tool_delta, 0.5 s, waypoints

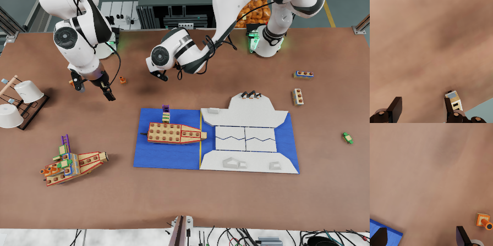R -377 766 432, -3 100 2, -43 -3 90, 89. L -97 826 649, 0 83 56, -87 -28 40, 58. Camera 936, -2 94 33, 100 2 0

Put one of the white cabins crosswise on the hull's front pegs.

R500513496503497496501 L442566582505477455501
